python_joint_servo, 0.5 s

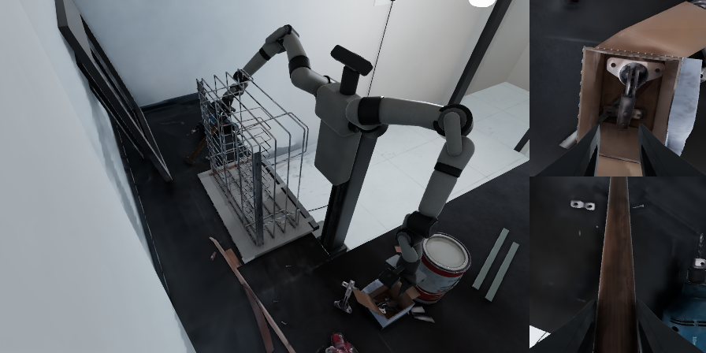R joints -34 110 -60 -104 53 4 -23, 311 -531 149, 48 3 -88, 45 -87 22, 31. L joints -45 115 -81 -105 77 19 -7, 169 562 127, 26 19 -95, 12 -98 -16, 30. Camera 730 748 1033, -34 -63 -70, -88 47 0
right.servo_j([-0.592, 1.919, -1.055, -1.813, 0.926, 0.069, -0.395])
right.gripper.move(0.031)
left.servo_j([-0.785, 2.010, -1.413, -1.841, 1.343, 0.330, -0.114])
left.gripper.move(0.030)

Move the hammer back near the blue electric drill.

right.servo_j([-0.550, 1.866, -1.030, -1.716, 0.909, -0.003, -0.466])
right.gripper.move(0.001)
left.gripper.move(0.031)
